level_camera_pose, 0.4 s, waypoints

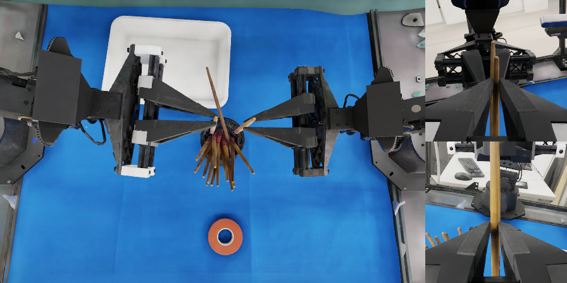R 63 385 108, -100 1 -4, -4 -18 98, 5. L 0 329 99, 100 1 -9, -9 17 -98, 3. Camera 665, 2 98 21, 100 -2 0
R516596277400501496496482598005 L500582275600501491491517402003

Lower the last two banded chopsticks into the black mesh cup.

R515596278400500497497482598000 L501583276600501492492517402000
